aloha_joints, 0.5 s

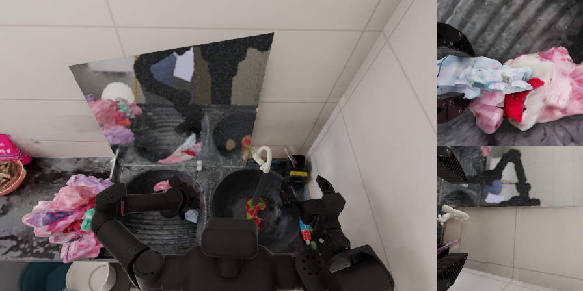R joints -90 -160 12 -158 -168 32 -8, 268 -232 481, 95 12 -28, 13 -99 1, 105. L joints 104 130 71 -119 161 -25 71, 333 172 -80, -5 7 -100, 64 -76 -9, 52. Camera -102 47 1264, 53 -2 -85, -1 -100 2
[1.812, 2.275, 1.233, -2.083, 2.818, -0.444, 1.243, 0.50, -1.569, -2.793, 0.211, -2.762, -2.935, 0.563, -0.145, 1.00]

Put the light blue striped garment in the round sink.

[1.663, 2.132, 1.277, -2.273, 2.818, -0.229, 1.303, 0.06, -1.569, -2.793, 0.211, -2.762, -2.935, 0.563, -0.145, 1.00]
